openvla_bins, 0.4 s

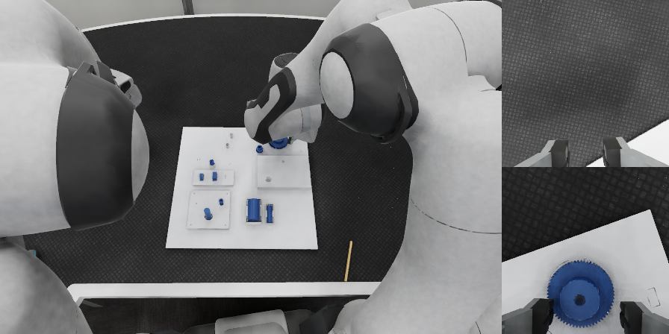R 86 -88 949, 0 52 85, 93 31 -19, 52. L -328 -78 787, 0 52 85, 47 -76 46, 24. Camera 809, 0 -51 -86

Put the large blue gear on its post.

128 128 128 128 128 128 177 128 128 128 128 128 128 78
